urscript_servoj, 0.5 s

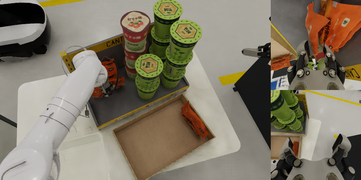R joints -6 2 24 -104 3 -1 52, 492 -438 407, 79 21 -57, 25 -97 0, 125. L joints 2 -80 9 -46 -159 39 56, 618 67 169, 29 -16 -94, 95 18 26, 44. Camera 196 63 897, 44 -13 -89, -28 -96 0
servoj([-0.1082, 0.0337, 0.4147, -1.8229, 0.0512, -0.0155, 0.9116]) # right
rq_move(3) # right
servoj([0.0393, -1.3949, 0.1521, -0.8033, -2.7686, 0.6861, 0.9689]) # left
rq_move(166) # left

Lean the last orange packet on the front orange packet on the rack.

rq_move(0) # right
servoj([0.0261, -1.3013, 0.2120, -1.0166, -2.5070, 0.4439, 0.8172]) # left
rq_move(165) # left
